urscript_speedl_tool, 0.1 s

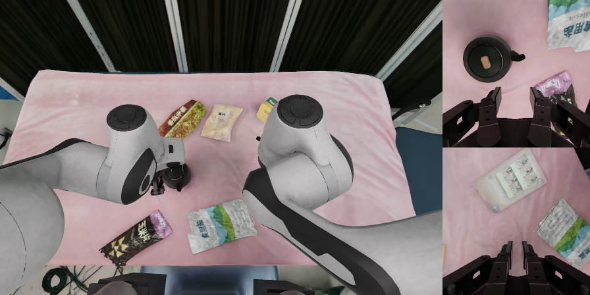R 129 666 205, 2 100 0, -54 1 -84, 14. L -173 726 200, -2 100 -9, 17 -8 -98, 40. Camera 851, 1 92 39, 100 -1 0

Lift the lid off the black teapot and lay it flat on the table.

speedl(in_tool([0.000, 0.000, 0.000, 0.00, 0.00, 0.00]), a=5) # right
rq_move(212) # right
speedl(in_tool([0.034, -0.029, -0.002, 0.06, 0.05, -0.31]), a=5) # left
rq_move(136) # left
